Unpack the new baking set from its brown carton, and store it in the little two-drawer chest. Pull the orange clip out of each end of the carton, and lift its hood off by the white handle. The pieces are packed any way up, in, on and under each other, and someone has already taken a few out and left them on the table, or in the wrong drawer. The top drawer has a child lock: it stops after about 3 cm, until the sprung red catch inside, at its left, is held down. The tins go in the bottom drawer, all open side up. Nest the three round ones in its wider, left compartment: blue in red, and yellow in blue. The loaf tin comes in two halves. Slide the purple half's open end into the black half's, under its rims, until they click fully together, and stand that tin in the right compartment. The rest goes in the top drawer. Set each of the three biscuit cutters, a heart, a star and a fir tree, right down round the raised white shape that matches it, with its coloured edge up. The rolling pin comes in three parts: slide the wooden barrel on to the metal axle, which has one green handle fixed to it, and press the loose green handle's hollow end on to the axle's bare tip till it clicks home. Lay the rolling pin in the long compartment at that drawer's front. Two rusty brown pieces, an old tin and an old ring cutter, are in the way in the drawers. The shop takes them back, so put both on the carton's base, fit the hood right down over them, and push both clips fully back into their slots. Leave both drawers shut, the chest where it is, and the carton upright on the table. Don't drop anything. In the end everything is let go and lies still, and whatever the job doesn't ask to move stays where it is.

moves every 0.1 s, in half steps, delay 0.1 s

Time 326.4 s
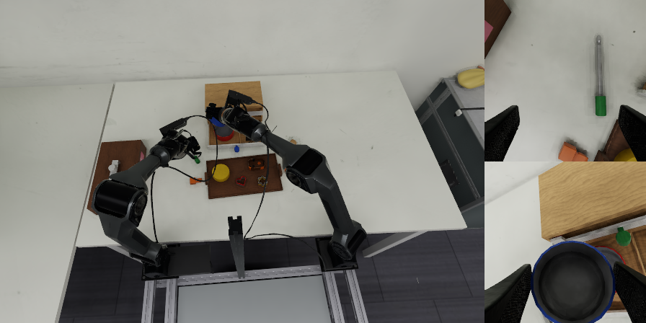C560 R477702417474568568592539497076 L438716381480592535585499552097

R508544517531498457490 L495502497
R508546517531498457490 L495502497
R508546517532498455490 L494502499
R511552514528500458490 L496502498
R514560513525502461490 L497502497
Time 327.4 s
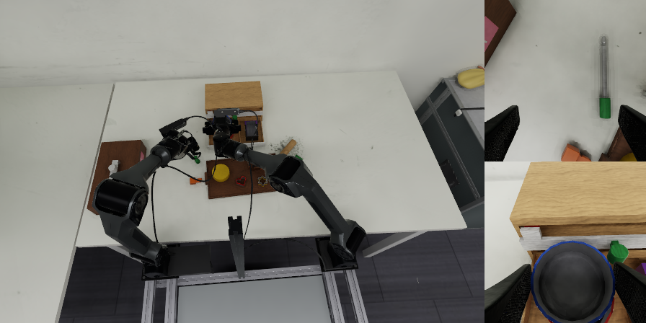C560 R476718421493553584600503507076 L438716381479591535585500553097

R511496501
R508492502
R506490501
R504492502
R502496501
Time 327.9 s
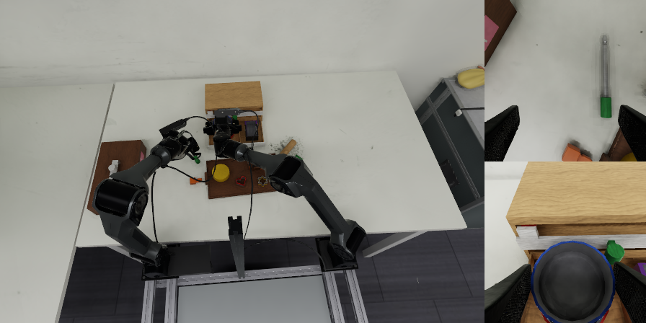C560 R477718421494553585600501507076 L437716381478591535585500553097

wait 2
R500508500
R501514498
R501520498500502500490
R501524498
R501520498
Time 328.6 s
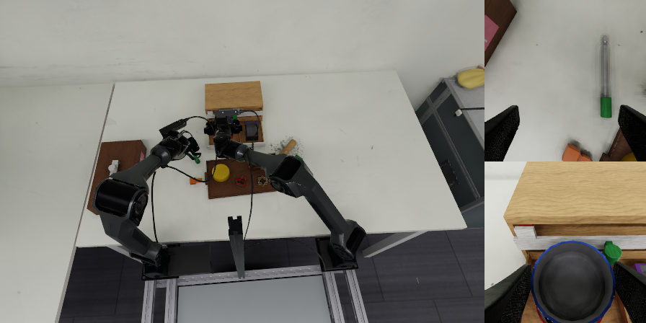C560 R478718421494552585600500506076 L437716381478591535585500553097

R501520498
R498520495
R498518490
R499518488
R498516486
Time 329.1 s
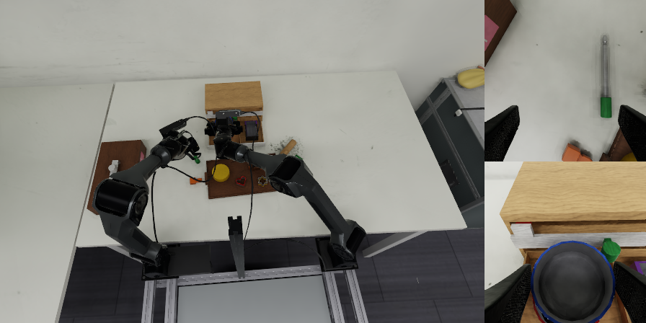C560 R479719420495552585600500506076 L437716381478591535585500553097

R499514488
R498514490
R498516495493500501490
R496520498484500501490
R496518500484500501490
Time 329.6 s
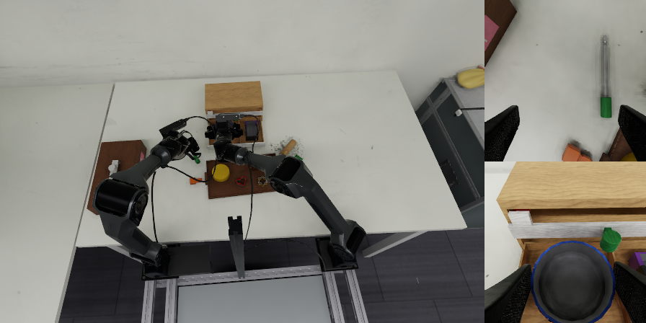C560 R478722418495555584600499506076 L437716381478591535585500553097

R494520504479500502490
R498526508478500501490
R501524507482500501490
R503520503489502499490
R503514503494502499490
